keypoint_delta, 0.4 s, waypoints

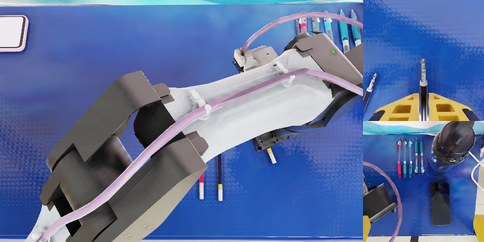R 277 402 259, 1 88 47, 100 -1 -1, 93. L 100 680 268, -20 94 26, 91 8 41, 4. Camera 714, -3 93 37, 100 3 0

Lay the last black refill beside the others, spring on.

R500500500 L480470447547465568551468589
